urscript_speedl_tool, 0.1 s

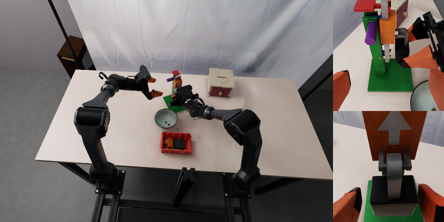R 85 813 634, -32 51 80, 93 0 37, 66. L -37 728 619, 80 50 33, 38 -1 -93, 90. Camera 943, 2 84 54, 100 -2 0

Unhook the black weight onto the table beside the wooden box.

speedl(in_tool([-0.003, 0.004, 0.001, 0.00, 0.00, 0.00]), a=5) # right
rq_move(87) # right
speedl(in_tool([0.000, 0.000, 0.000, 0.00, 0.00, 0.00]), a=5) # left
rq_move(25) # left
